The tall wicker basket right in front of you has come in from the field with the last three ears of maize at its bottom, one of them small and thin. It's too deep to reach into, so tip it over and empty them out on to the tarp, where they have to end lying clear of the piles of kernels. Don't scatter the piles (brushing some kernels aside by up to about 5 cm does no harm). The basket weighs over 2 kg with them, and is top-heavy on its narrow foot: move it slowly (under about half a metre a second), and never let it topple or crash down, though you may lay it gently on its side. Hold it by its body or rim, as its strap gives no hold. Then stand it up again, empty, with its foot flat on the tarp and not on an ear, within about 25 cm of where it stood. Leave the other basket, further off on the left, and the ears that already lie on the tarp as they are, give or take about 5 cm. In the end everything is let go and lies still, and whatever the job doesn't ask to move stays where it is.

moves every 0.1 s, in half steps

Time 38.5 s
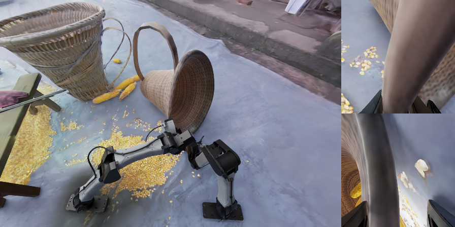C551 R532717379487538591473587460054 L506673367490548587593473525022

R509430432506496506500 L501506497
R509428434508498506500 L501506497
R524424458511500503511 L501506497
R540418487515502499511 L501504497
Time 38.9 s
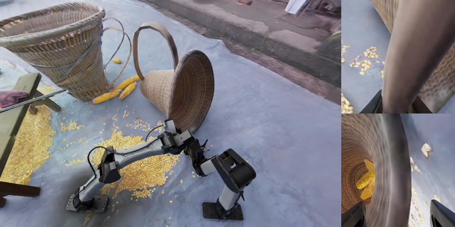C551 R536707369486536592476589461062 L506673367490548587593473525022

R558398510520506496520 L501504497
R574388519523506492516 L501504497
R574376519525504487508 L500504500
R567372518526500483500 L500504500
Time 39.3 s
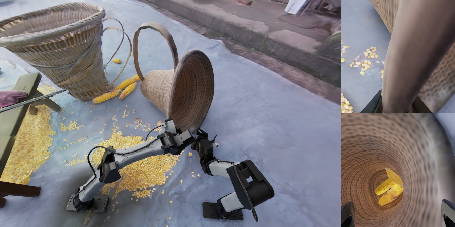C551 R549693371495528596482594471080 L506673367490548587593473525022

R556362517529498480500 L500504500
R550348523532496477500 L500504500
R540334525533496472500 L500504500
R533330523532496468500 L502504499
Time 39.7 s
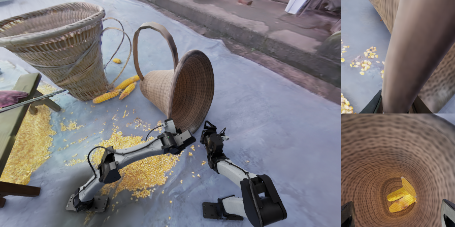C551 R559675374501519598498598481080 L506673367490548587593473525022

R522324520531494466500 L501504497
R516322518528494465500 L500504500
R501320516526494464500
R492316515525494462500 L500504500
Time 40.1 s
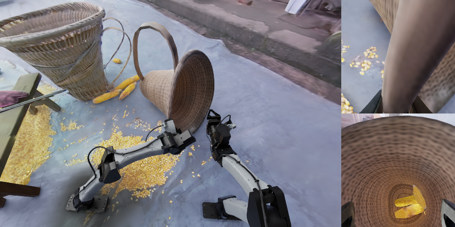C551 R562654379503510599520597489080 L506673367490548587593473525022

R477316514525492462500 L501504497
R468318511523492463500 L501504497
R449328513520492464500
R436344517515490463500 L500504500
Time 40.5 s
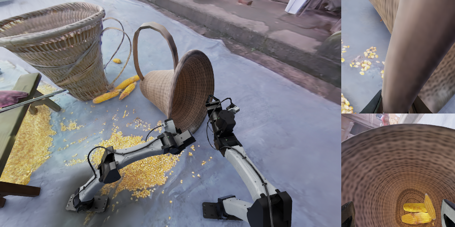C551 R557629383500502600541591498080 L506673367490548587593473525022

R424364519511490465500
R420372518509492465500 L500504500
R407378512510490467500
R402384510511490469500 L500504500
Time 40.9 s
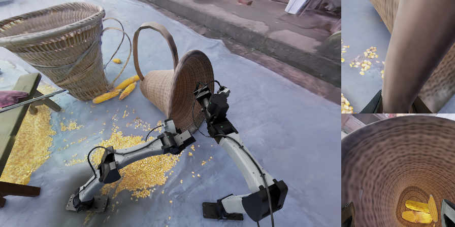C551 R542613388494502600560580502080 L506673367490548587593473525022

R408406503511492475500 L500504500
R420424500508494480500 L502504499
R435440494506496485500 L501504497
R453446493506496492500 L501504497
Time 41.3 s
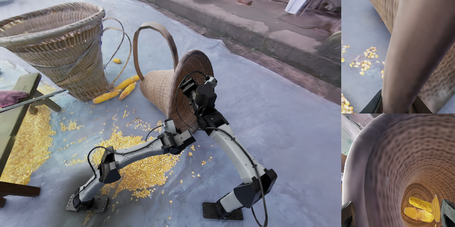C551 R527605390490502599572569506080 L506673367490548587593473525022

R463452489505496496500 L500504500
R469456489506496500500 L500504500
R468460487505496503500 L500504500
R473466488505496503500 L501504497
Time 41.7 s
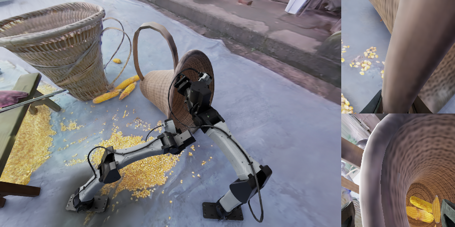C551 R522602390489502599576565507080 L506673367490548587593473525022

R477466489504496505500 L501504497
R482466489504496505500 L502504499
R481466487504496507500 L500504500
R480466485504494507500
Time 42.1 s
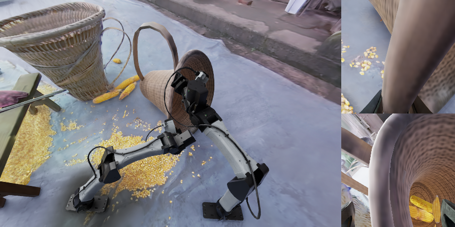C551 R519601390488502599578563508080 L506673367490548587593473525022

R478468486504494507500 L501504497
R485470488503496509500 L501504497
R492472488503496509500 L500504500
R496474489503496509500
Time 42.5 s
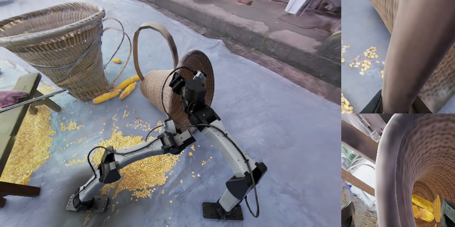C551 R517601390487502599578562508080 L506673367490548587593473525022

R496472489504496511500 L500504500
R496472489504496511500 L501504497
R496472489504496511500 L501504497
R496478489504496511500 L502504499
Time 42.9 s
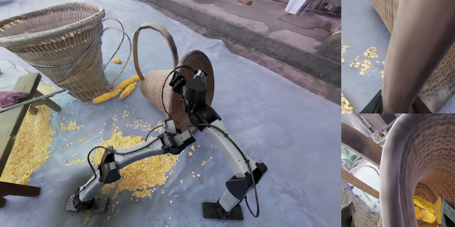C551 R517599389487501599578562509080 L506673367490548587593473525022

R495486491501496508500 L500504500
R497490492500498506500
R500490494 L500504500
R501494496 L501504497
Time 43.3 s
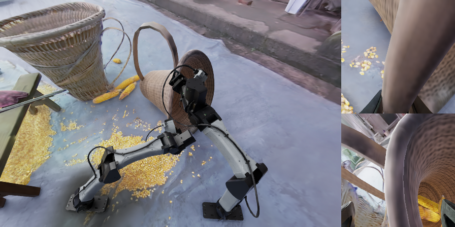C551 R516598389487501599576565510080 L506673367490548587593473525022

L501504497
L502504499
L500504500
hold
L501504497
L501504497
L500504500
R497500511502500499490 L500504500
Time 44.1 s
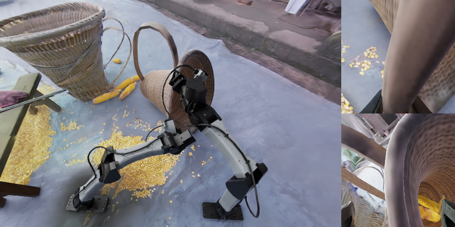C551 R516598389487501599575565510078 L506673367490547587593473525022

R494502525500500500490
R485504549500500500490 L501504497
R477516571499500498495 L501504497
R477534565495498497500 L500504500
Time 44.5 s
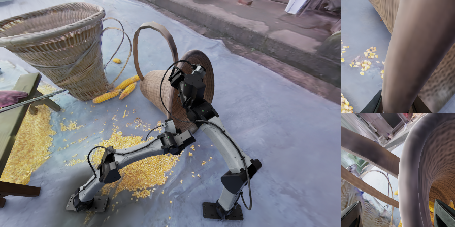C551 R513595393486498599574566512066 L506673367490547587593473525022

R484542565494500496494 L500504500
R492528558497500497494 L500504500
R495518554 L501504497
R498522545 L501504497
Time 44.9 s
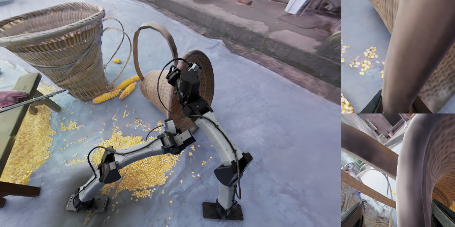C551 R511597399485498599574566513061 L506673367490547587593473525022

R498526543495502497500 L502504499
R497526541495502497500 L500504500
R497524541
R499528540 L500504500
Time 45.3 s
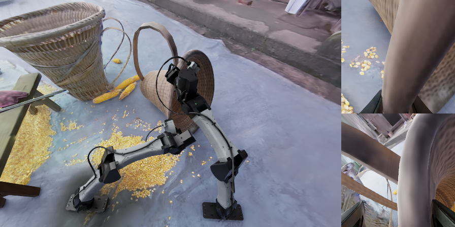C551 R510597403485498599574566512061 L506673367490547587593473525022

R501526535 L501504497
R501526529 L501504497
R504524524 L501504497
R506524523497502497460
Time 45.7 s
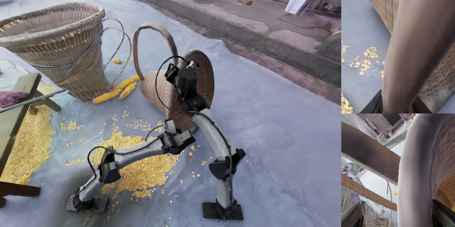C551 R510598404486499599575566511051 L506673367490547587593473525022

R506524523497502497460
R494514519499498498460 L500504500
R484508510501494497473 L499506498
R484508510501494497473 L499506498
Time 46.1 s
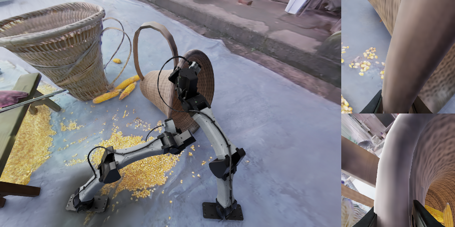C551 R513600406489501599575566507028 L506673367490547588593473525022

R484508510501494497473 L499506498
R484508510501494497490 L503506501498502501519
R484508510501494497490 L505506503499502498519
R484508510501494497490 L509506503501500496516
R484508510501494497490 L508492506505496490500
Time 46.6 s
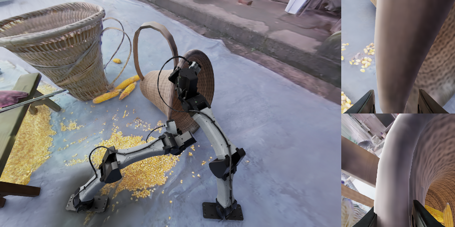C551 R513600406489501599575566507028 L507677366491550586595479522039

R484508510501494497490 L504480507508494485500
R484508510501494497490 L503468508509494482500
R484508510501494497490 L499464504509492482460
R484508510501494497490 L497466503509492484460
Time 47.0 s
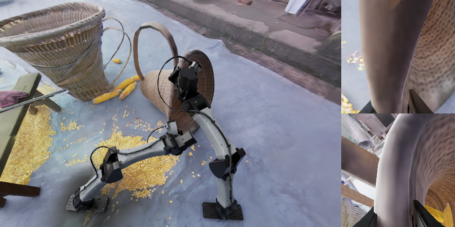C551 R513600406489501599575566507028 L508679367492550586595478522023

R484508510501494497490 L495464504509492484478
R484508510501494497490 L495466504508492487478
R484508510501494497490 L495466504509494489478
R484508510501494497490 L495466504508494491490
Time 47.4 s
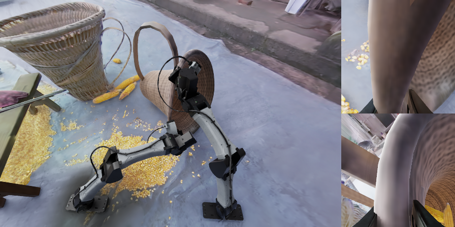C551 R513600406489501599575566507028 L508678367492550586594475523022

R484508510501494497490 L495468504508496493490
R484508508501494497490 L495468504507496496490
R484508508501494497490 L495470504507498496490
R484508508501494496490 L497470503507498496490
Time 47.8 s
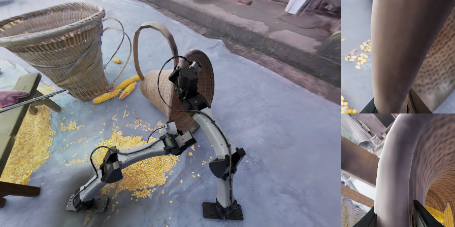C551 R513599406489501599575566507028 L508678367492550586593473524022

R484508508501494496490 L495472504506498498490
R484508508501494496490 L495472504506498498490
R484508508501494496490 L497472503506498498490
R483508506501494496490 L496474501506498498490
R483510506501494496490 L496474501506498498490
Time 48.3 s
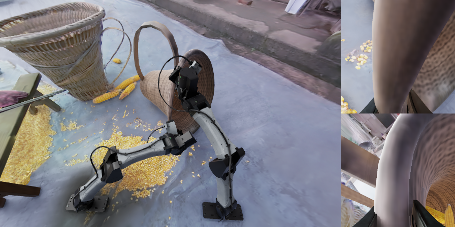C551 R513599407490500599574567508028 L508678367492550586593473524022

R482510504501494496490 L496476501506498498490
R480510504500494494490 L497478503506498498490
R482512502498494494490 L497480503
R481512500497494492490 L497482503
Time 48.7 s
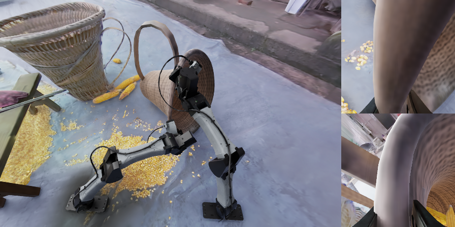C551 R514599407490499599573567508028 L508677367492550586593473524022

R481512500497494492490 L496482501
R481512500497494492490 L496482501
R494500496500498494490 L495488504
R506486492503502497490 L493492504
R527468485506508498490 L491498505501498502490
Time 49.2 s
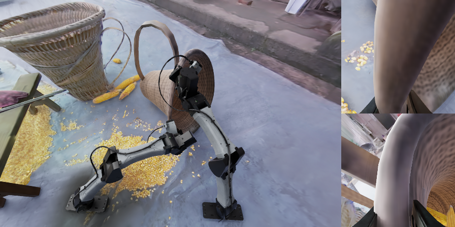C551 R514599407490499599573568508028 L508677367492549587593473524021

R545448477511514501490 L491504505
R564430466516520503490 L491510505500498506490
R585414457519526506490 L489514506501498508490
R602404447522528509490 L492516507501500510490
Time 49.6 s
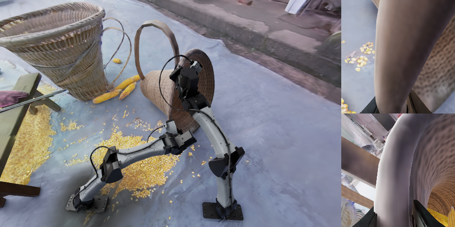C551 R514599408490498600572568509028 L508677367492549587593473524021

R595406443520526508490 L491518505499500511490
R610396431522530509490 L493520504500500513490
R609396434520532510490 L493518504500500513490
R609398434520532508490 L494518506500500513490
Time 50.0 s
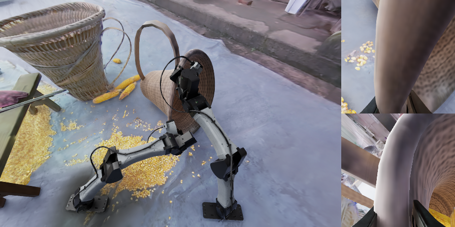C551 R514599407490496599572569510028 L508677367492549587593473524021

R607396437520532508490 L492518509502500512490
R605396437520532508490 L492518509502500512490
R605396437520532508490 L490518508501500515490
R605396437520532508490 L491518510500500513490
R605398437520532508490 L491518510500500513490
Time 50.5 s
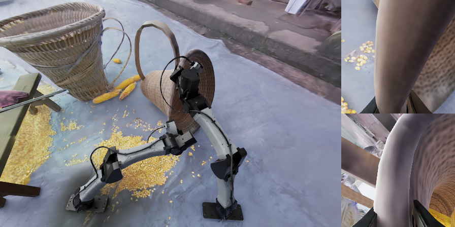C551 R514599407490496599572569510028 L508677367492549587593473524021

R605398437520532508490 L490518508500500513490
R605396437520532508490 L492518507500500513490
R605396437518532509490 L490518508500500513490
R605396437518532509490 L491518510502500512490
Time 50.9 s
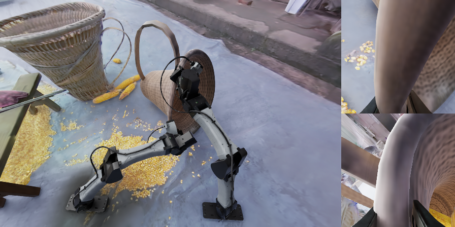C551 R515599407490496599571569510028 L508677367492549587593473524021

R605396437520532508490 L491518510500500513490
R605396437520532508490 L490518508500500513490
R500500500500500500490 L500500500500500500490
hold
R508496499
R513494500
R524486496503508501490 L494500506501498502490
R538476494505512503490 L489500510503496501490
R555464488508518506490 L480500517505494503490
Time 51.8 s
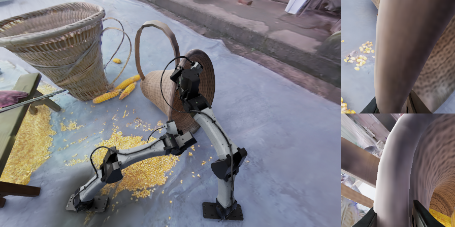C551 R515599407490496599571569510028 L508677367492548587593472524021

R570452481511524507490 L474502523506490504490
R583442470511528509490 L467502528508488506490
R597432461515532512490 L464500531509488508490
R608428451517534513490 L464500531510488509490
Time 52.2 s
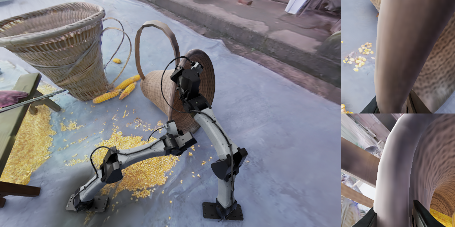C551 R515599407489495599571570511028 L509677367492547588593472524021

R619424441520538516490 L465500529511488513490
R634422428521540518490 L472498522513490515490
R649420416521542518490 L477494518516492518490
R666418402522544520490 L482492515520494523490
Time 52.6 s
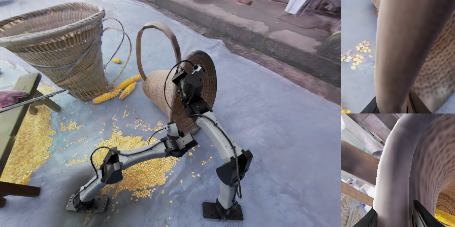C551 R517599404489489599567573516028 L511679366494546589593471522021

R676414390525546523490 L481488513522496528490
R683414379528546527490 L478486516526494533490
R683416371529544530490 L472484518530492539490
R683420367530544532490 L465482520531490542490
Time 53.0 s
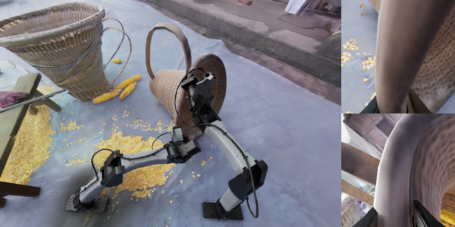C551 R527598396494482598564575518028 L517679361500540592595471513021

R500500500500500500490 L500500500500500500490
R500500500500500500490 L500500500500500500490
R501494508 L485496520
R506490506 L483498518
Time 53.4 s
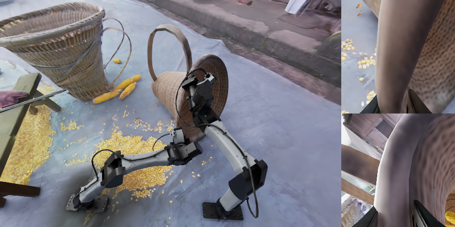C551 R528599396495482598563576517028 L519679360501538592595470511021

R506490504 L483500518
R507488502 L482498516
R508490497 L485500511
R509490497 L485500511
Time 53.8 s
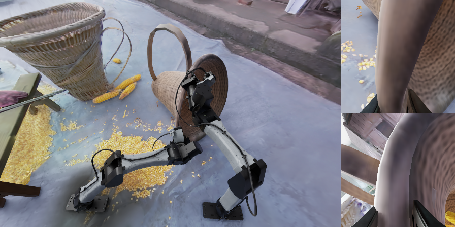C551 R528599397495482598563576517028 L518679361501538593595470512021

R509490497 L485500511
R494494508501502497490 L466512530498496507490
R480498517501498497490 L446524548499492511490
R465502527499496496490 L428532562497490511490
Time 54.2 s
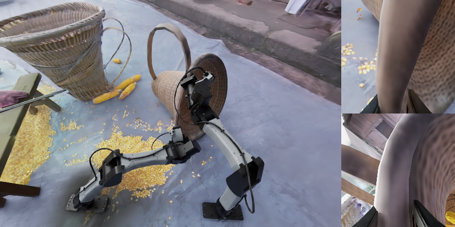C551 R526599399496482598563576517029 L517679364501536593594469511021

R449506530499492496490 L414540571494488515490
R449506525498490494490 L415544568492486515490
R443506530498488494490 L410542570492486515490
R434506535498486494490 L405540574492486515490
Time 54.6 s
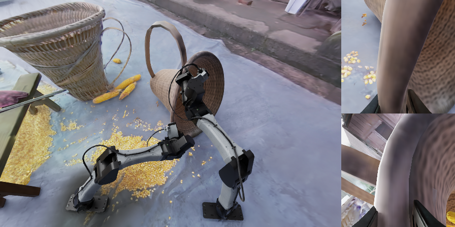C551 R521599405497481598562577516029 L510679370500536593594469512021

R425506540498484494490 L400542578492486515490
R422508539497480492490 L401544577492484515490
R430508525497480492490 L413544563492486515490
R439510514497480491490 L423544553492486515490
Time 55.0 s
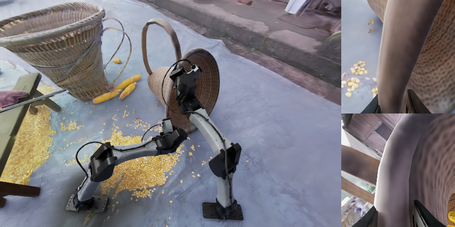C551 R515599412498481598561577516029 L504679376498536593594468514021

R472500499496486499490 L427544548491486516490
R502492487494494508490 L429542547491486518490
R529482473494500519490 L429542547491486518490
R555472463492506528490 L425540548490486520490
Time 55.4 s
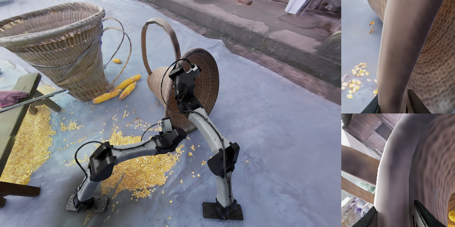C551 R514599413498481598560578516029 L503678377498536593594469514020

R553472463494506527490 L425540548490486520490
R566466452497508528490 L433538546492486522490
R578464442499512530490 L438536542492488522490
R584462436502512531490 L444534540496490525490
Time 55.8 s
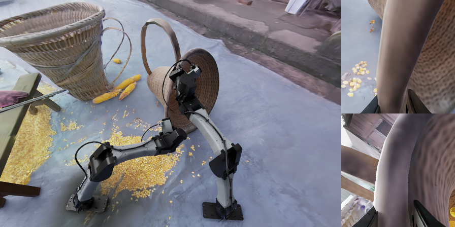C551 R515599411495481598558579518028 L503679376498536593594469514021

R590462434502514531490 L449532538496490525490
R605460423507516534490 L462528532499492528490
R620458411510516535490 L475524525502496531490
R631460406512518536490 L484522520504496532490
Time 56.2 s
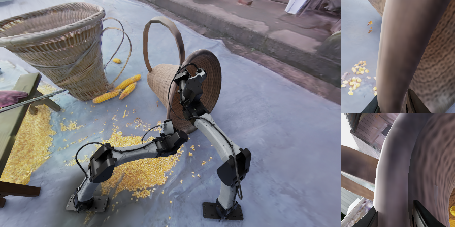C551 R520596404496476597554581522028 L505678373499534594596473511021

R633464405512518536490 L489522518507498534490
R628468404513518533490 L494524515508498531490
R626474403513516532490 L501526510508500529490
R621480402514516529490 L504528507505500528490
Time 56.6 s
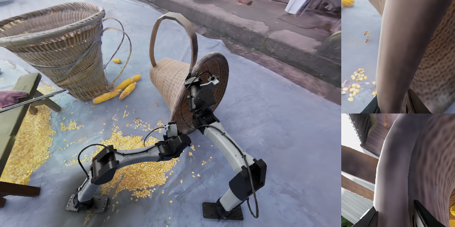C551 R532594393501468595548583528028 L509676370498526596598481507021

R616484404515516527490 L508530506505502528490
R612490406515514527490 L510530505506502525490
R610494406515514527490 L512530504507504527490
R606498407515516525490 L514532504505506528490
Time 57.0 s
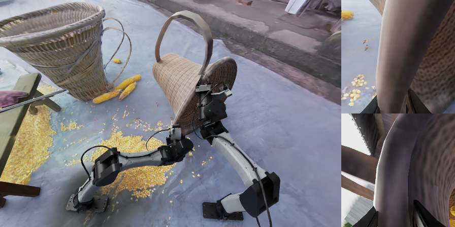C551 R543593382505460591541584534028 L512675367498519598599489504021

R604502408514518523490 L514532504505506528490
R600506409513518521490 L516534503504508526490
R600510409513518521490 L518534502503508528490
R583508428508518516490 L513534508499508523490
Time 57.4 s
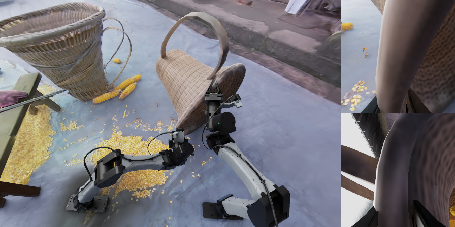C551 R552594373511454588536584540028 L515674365499512599600496502021

R578510432507518515490 L511534509499508523490
R571512434506518513490 L511538509501508523490
R570516432506518513490 L513538506501508523490
R563512443504516511490 L511538509499506522490
